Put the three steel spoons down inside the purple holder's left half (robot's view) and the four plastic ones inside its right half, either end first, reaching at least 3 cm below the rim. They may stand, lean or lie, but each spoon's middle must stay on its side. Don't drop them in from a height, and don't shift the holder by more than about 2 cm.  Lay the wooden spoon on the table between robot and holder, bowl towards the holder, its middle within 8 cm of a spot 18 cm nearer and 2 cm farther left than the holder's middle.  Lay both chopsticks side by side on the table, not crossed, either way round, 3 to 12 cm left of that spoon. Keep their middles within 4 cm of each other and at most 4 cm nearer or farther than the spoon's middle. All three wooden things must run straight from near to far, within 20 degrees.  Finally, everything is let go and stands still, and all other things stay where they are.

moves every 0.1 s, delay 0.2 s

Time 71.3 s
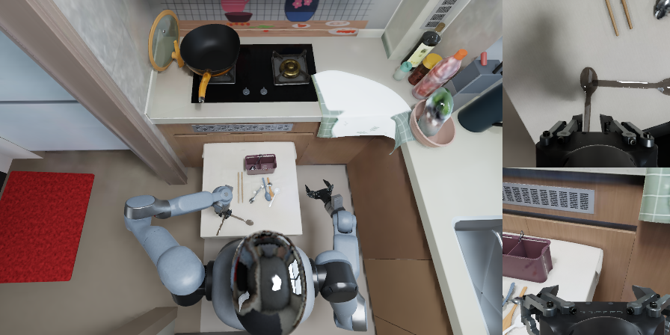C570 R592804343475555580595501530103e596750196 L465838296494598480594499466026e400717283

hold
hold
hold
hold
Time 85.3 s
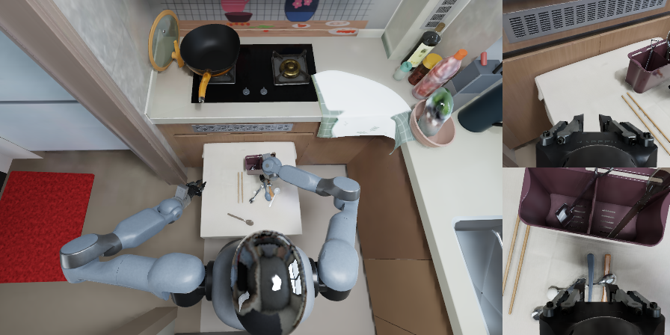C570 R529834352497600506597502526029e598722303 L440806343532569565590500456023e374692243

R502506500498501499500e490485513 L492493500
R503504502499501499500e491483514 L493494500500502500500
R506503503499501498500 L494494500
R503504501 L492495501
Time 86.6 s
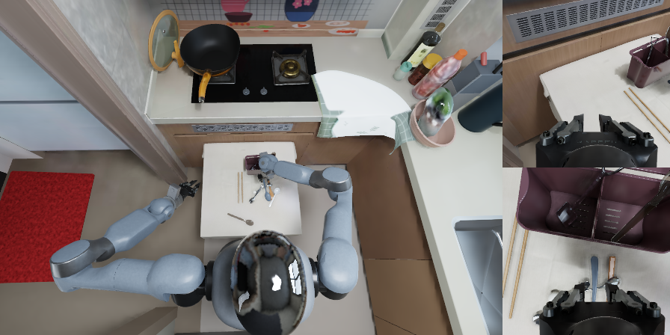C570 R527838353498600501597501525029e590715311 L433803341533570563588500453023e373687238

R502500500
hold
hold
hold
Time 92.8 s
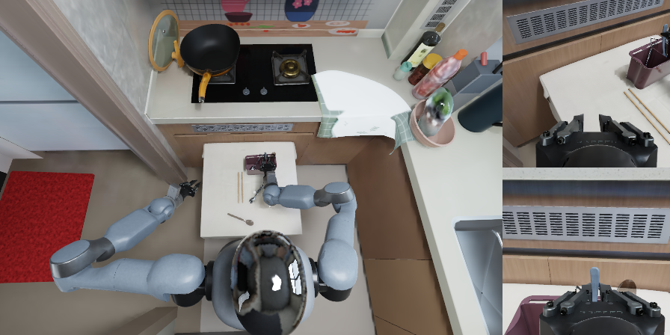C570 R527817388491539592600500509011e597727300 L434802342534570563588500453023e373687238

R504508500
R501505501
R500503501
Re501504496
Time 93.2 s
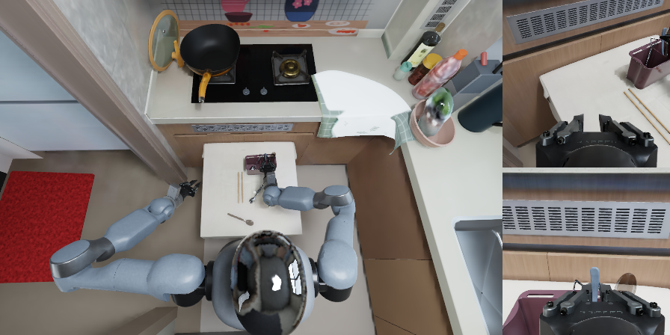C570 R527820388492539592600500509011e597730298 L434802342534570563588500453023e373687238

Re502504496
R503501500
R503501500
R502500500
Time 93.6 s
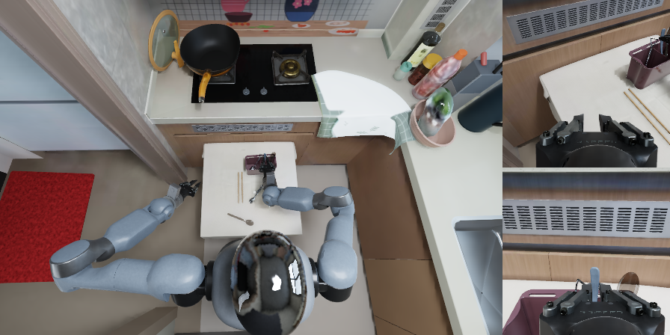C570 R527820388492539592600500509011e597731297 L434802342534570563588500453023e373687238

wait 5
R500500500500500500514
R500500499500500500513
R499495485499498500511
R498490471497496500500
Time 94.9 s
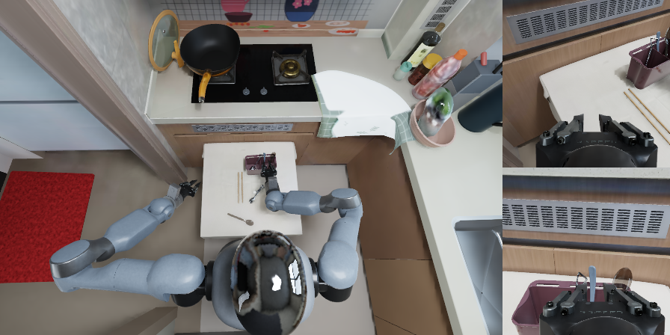C570 R528817378488542590599499513023e605729294 L434802342534570563588500453023e373687238

R492499463495490500500
R492498476497493500500
R492500475496494499500
R491501470496492499500e514498489
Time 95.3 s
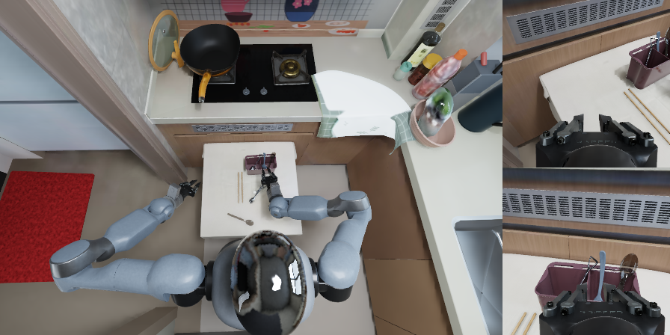C570 R526817366480547586597500523023e611727291 L434802342534570563588500453023e373687238

R491503463495490499500e517498486
R495504474496494500500
R492503475496494500500
R490505469495492499500
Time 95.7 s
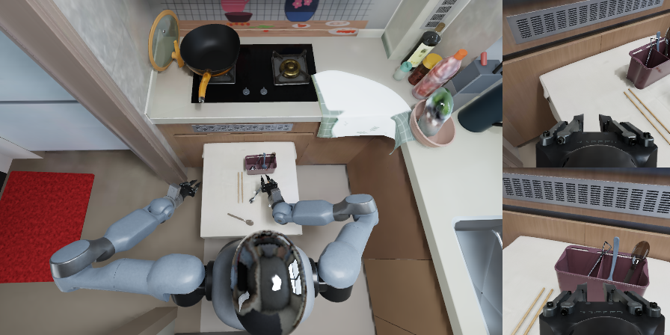C570 R523817355472552581594499533023e616726288 L434802342534570563588500453023e373687238

R490507463495490498500
R493503477497494499500
R493504477496494499500e506501493
R491506470496492498500e507501492
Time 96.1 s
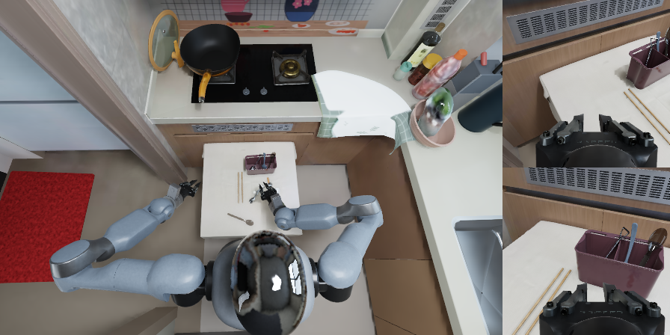C570 R521820344465558574590500543023e619724286 L434802342534570563588500453023e373687238

R491509463495491498500
R492506475496494499500
R493506477497494498505
R491509470496492497505
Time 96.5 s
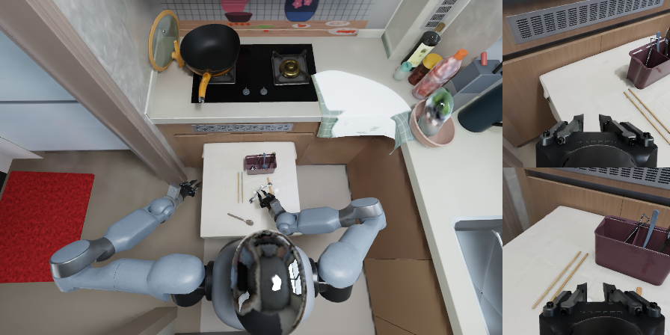C570 R518822333460563567586500552023e621724284 L434802342534570563588500453023e373687238

R488511463495490497500
R491506477497493499500e502503494
R491506478497493498500e502504494
R492511472495491497500
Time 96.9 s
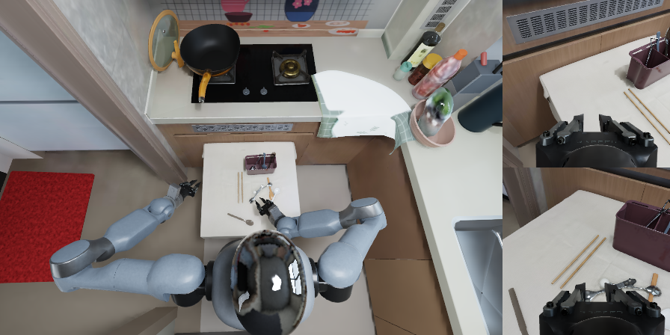C570 R515826322456567559580500560027e621724284 L434802342534570563588500453023e373687238

R488512465494489497500
R488513466495487495500
R486512468494485494500
R491507481496490496500
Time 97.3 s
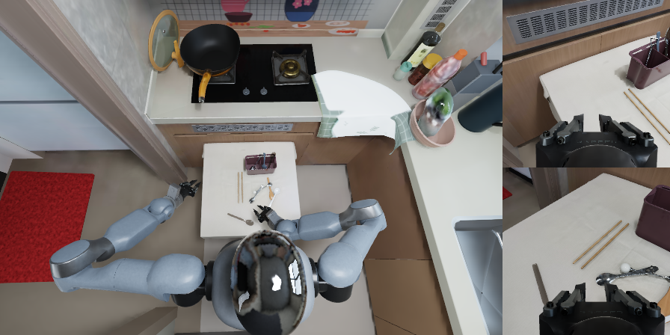C570 R512830310452574548571500571027e621725283 L434802342534570563588500453023e373687238

R492505487497489496500e496499505
R492509482495486494500e494499508
R494505491497491496500
R495505494498490495500
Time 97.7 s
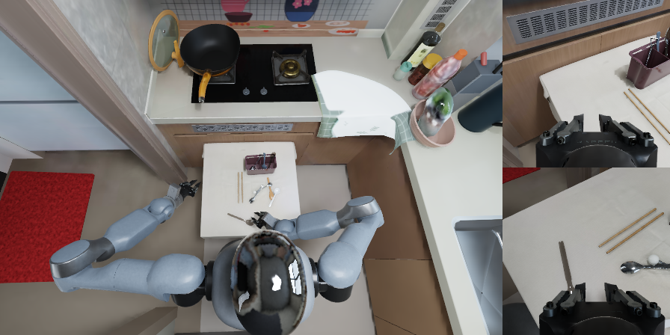C570 R508834300451580533557501582027e619724286 L434802342534570563588500453023e373687238

R496509490497487493500
R495505496498490495500
R498505498499494497500
R498506497499496497500
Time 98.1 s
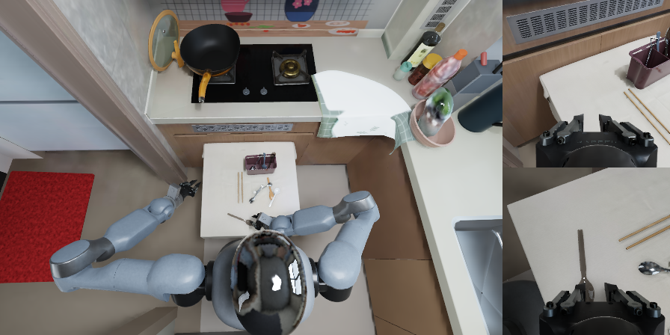C570 R506836297453585522543500590027e615723291 L434802342534570563588500453023e373687238

R497507497499496497500
R496506498499496498500
R497507498499496498500
R497507498499496498500
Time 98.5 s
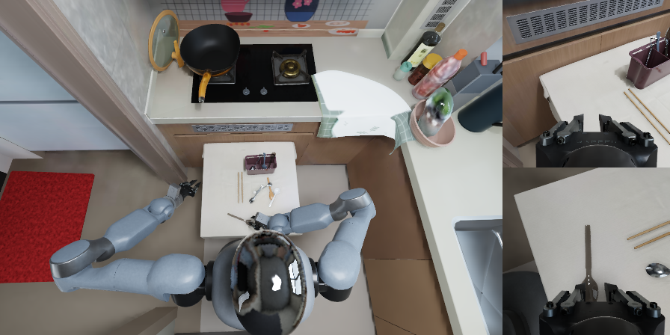C570 R505839295455587518537500593027e612723294 L434802342534570563588500453023e373687238

R498504499500497498500
hold
hold
hold
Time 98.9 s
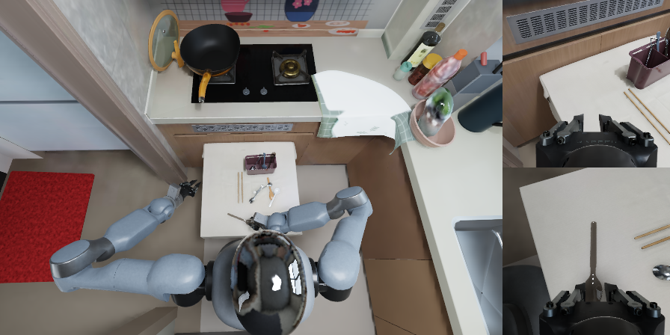C570 R504840294456589515533501594027e609724295 L434802342534570563588500453023e373687238

hold
R498502502
R496504502
R494505502500501500500
R494505501
R494505501
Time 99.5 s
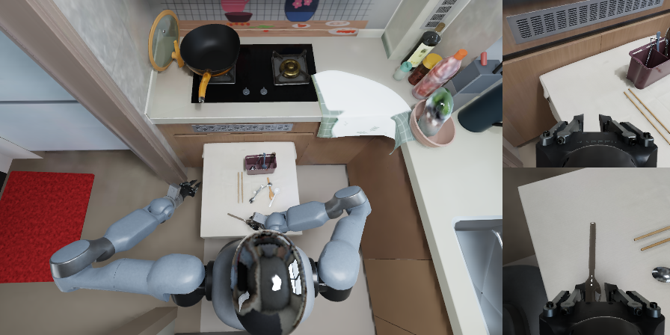C570 R503841295456589515533500594027e608724296 L434802342534570563588500453023e373687238

R494505502e491501505
R494505501499501501500e491500506
R495505503
R495505503
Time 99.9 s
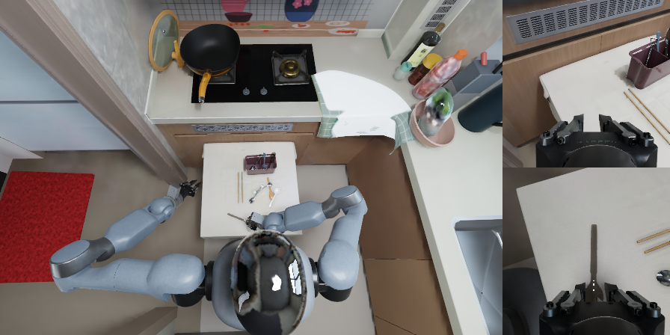C570 R500843295456589515534501594027e605726297 L434802342534570563588500453023e373687238

R494504501
R494505500500501500500
R494505501
R493505501
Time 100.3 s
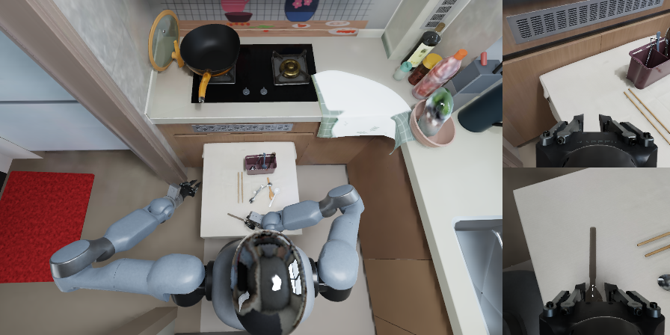C570 R498845296456588516534500594027e602726298 L434802342534570563588500453023e373687238

R494505502
R495506501
R496506501
R495507501
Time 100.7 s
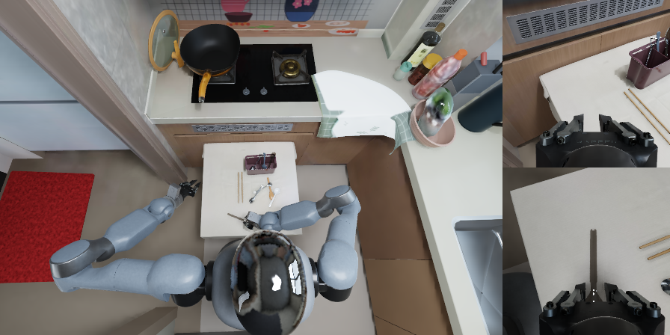C570 R496847297456588516535500594027e600728298 L434802342534570563588500453023e373687238

R495507501
R496505501
R498504500
R498504499e495500503
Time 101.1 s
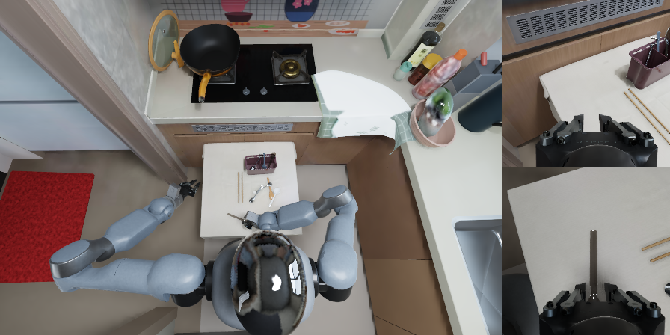C570 R495849298456589516535500594027e598730298 L434802342534570563588500453023e373687238

R499504498e495500503
R500503500
R501503501
R500502501
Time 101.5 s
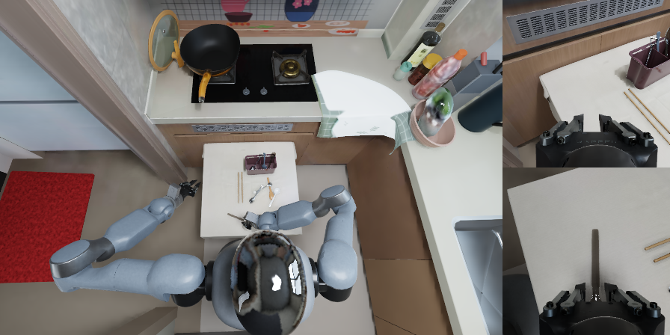C570 R494851297456588516535501594027e596730299 L434802342534570563588500453023e373687238

R500502500
R499502499
R499503498
R500503498
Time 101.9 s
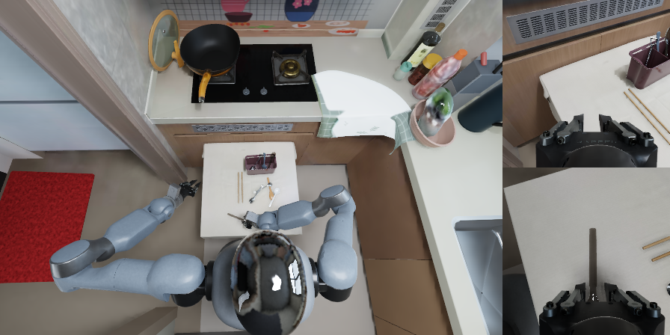C570 R494851298456589516535500594027e596730299 L434802342534570563588500453023e373687238

R500503498
R500503498
R500500500
R500500500
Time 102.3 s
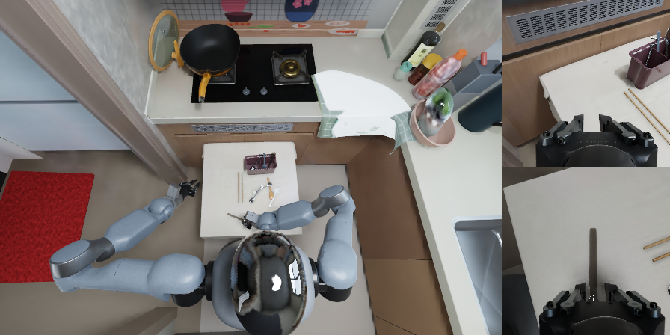C570 R494852298456588516535500594027e596730299 L434802342534570563588500453023e373687238

hold
hold
R500501500500500500473
R500501500500500500473
R500501500500500500482
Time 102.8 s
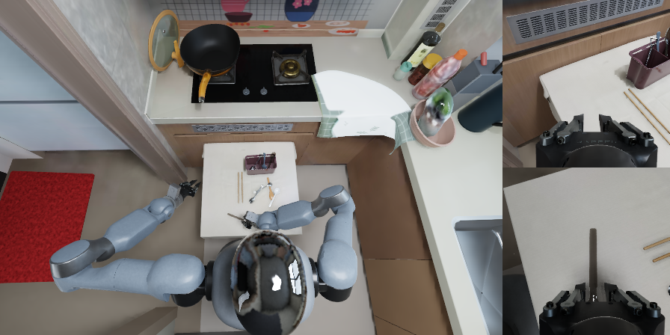C570 R494852298456588516535500594022e596730299 L434802342534570563588500453023e373687238

R500501499500500500489
R500496499500500500489
R500491499500500500489
R499474500
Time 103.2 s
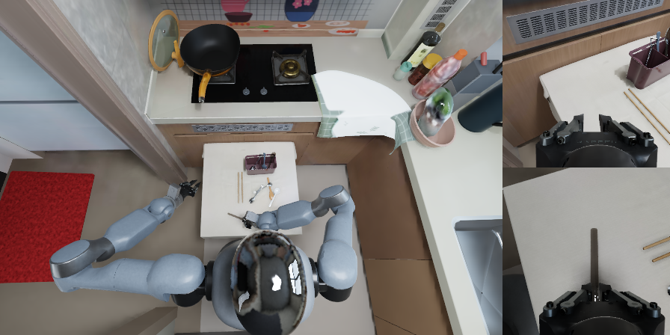C570 R494852298456588516535500594011e595730299 L434802342534570563588500453023e373687238

R499460502
R497470501
R497488499
R500498498
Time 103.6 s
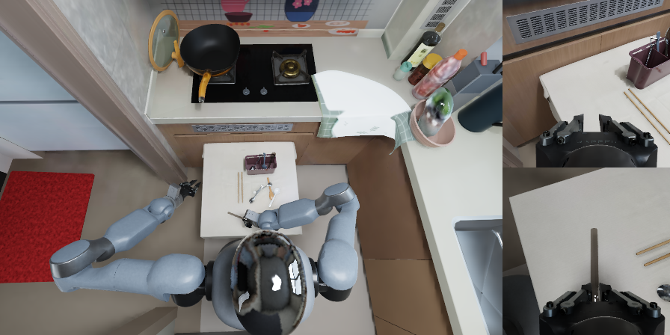C570 R494843299457589516535500594011e599726300 L434802342534570563588500453023e373687238

hold
hold
hold
hold
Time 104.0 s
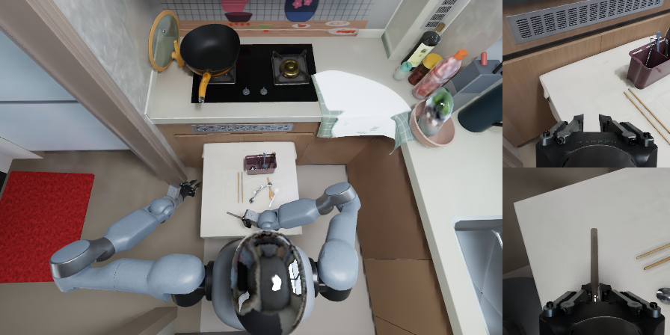C570 R494841298456588516535500594011e599724301 L434802342534570563588500453023e373687238

R502488502499493496490
R503475504497486492490
R500466514498483491490
R502467517499483490490e474447536
R507470522500483490490e469440535
R510470527501482489490
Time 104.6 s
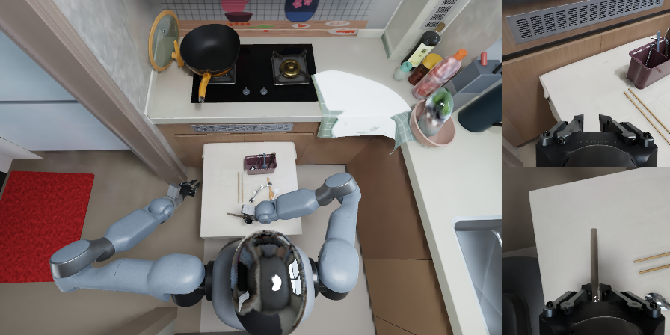C570 R496832300465594505517501599011e596713309 L434802342534570563588500453023e373687238

R514473532501483489490
R512474537502484490490
R515478538503486490490e462442512
R514481536503487491490e460445508
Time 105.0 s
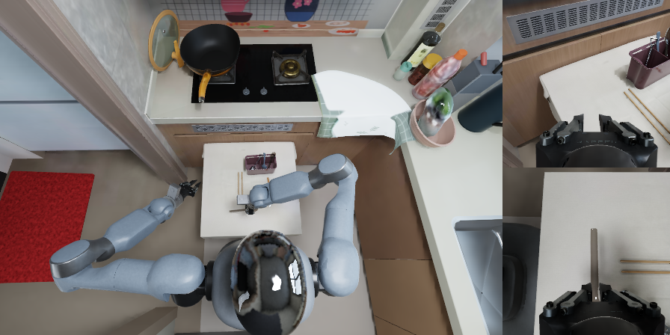C570 R500820309479598497492502600011e584691319 L434802342534570563588500453023e373687238

R512485531503489492490
R512486531503490493490
R513486531503488493490
R512486533504489493490
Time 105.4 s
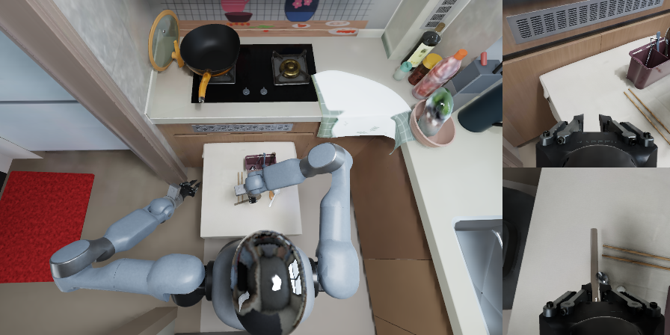C570 R505813321492600496474501597011e572673322 L434802342534570563588500453023e373687238

R512487532504490493490
R513487533504489493490
R513488533504489493490
R512489534504489494490e496494499
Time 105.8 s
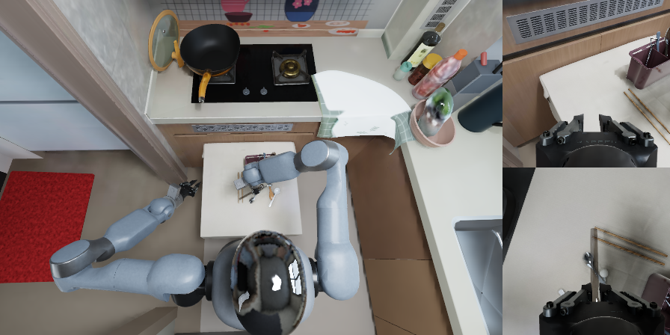C570 R510808332502600500459501591011e565664321 L434802342534570563588500453023e373687238

R513489534504489494490e501499500
R512490531504491495490
R511490531505489494490
R513490534506488493490e501501500
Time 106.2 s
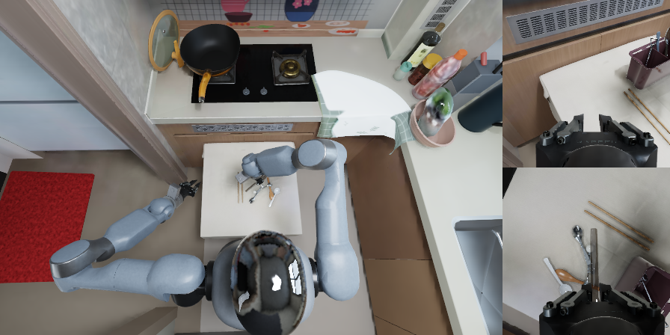C570 R515804344510599506446501584011e562660321 L434802342534570563588500453023e373687238

R512492531505490494490e509507502
R512495528504491495490
R512494531505488495490
R511494528505489495490e509505501
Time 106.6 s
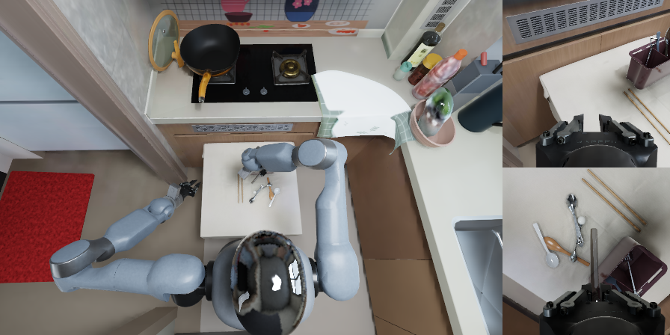C570 R520800358518597516432500573011e562660320 L434802342534570563588500453023e373687238

R512494529507489495490e515509502
R512497529507488495490
R509498520504491496490
R509498522506489496490e513508501
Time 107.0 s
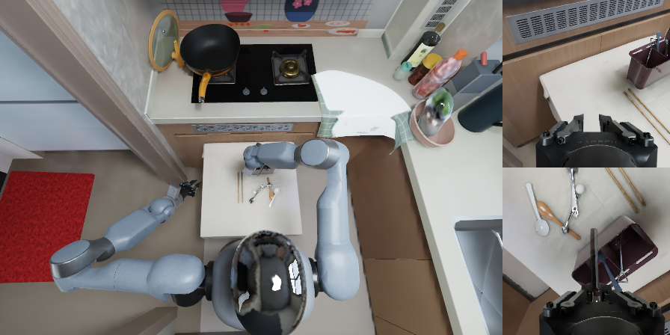C570 R525797370521594528420500560011e565661321 L434802342534570563588500453023e373687238

R511497530509485495490e519511502
R513503523508485496490
R509505520508484496490
R510506516509484496490e515511501
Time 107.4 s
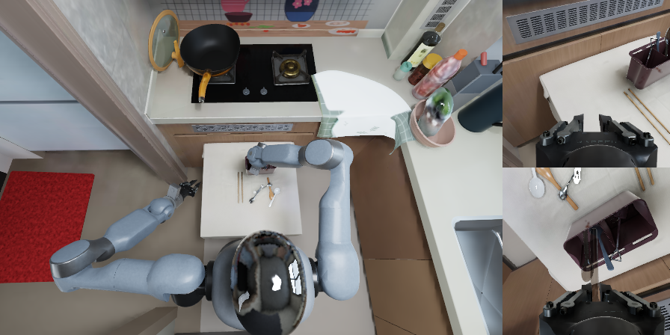C570 R529796381520588542410500544011e569663321 L434802342534570563588500453023e373687238

R508507514510483496490e521516501
R505523503506488498490
R502535498504492499490
R501539497502497499490e506541502
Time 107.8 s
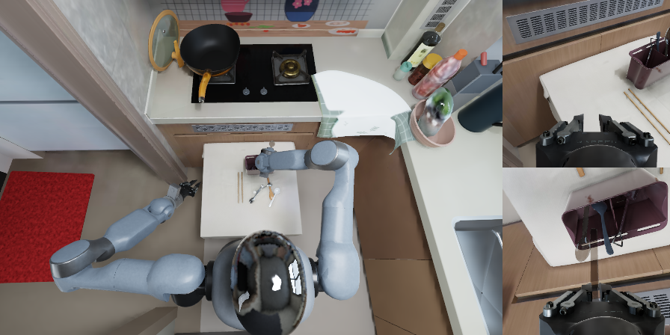C570 R532798388513580558403500522011e574668321 L434802342534570563588500453023e373687238

R501537497e510543500
R500532497
R501519499
R499514501e507521497
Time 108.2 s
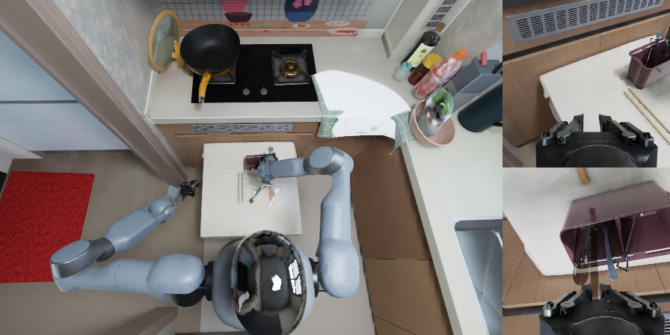C570 R532812387511579560402500518011e576681322 L434802342534570563588500453023e373687238

R499514501e510524496
R502518497
R501514499
R500510501
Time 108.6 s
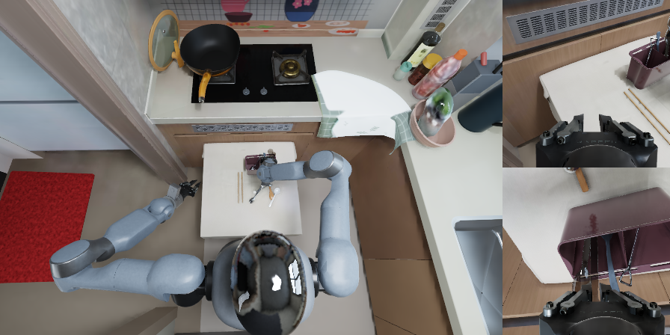C570 R532819386511579561402500518011e578690321 L434802342534570563588500453023e373687238

R499508500e508517496
R499508500e510518495
R501510498
R501508500
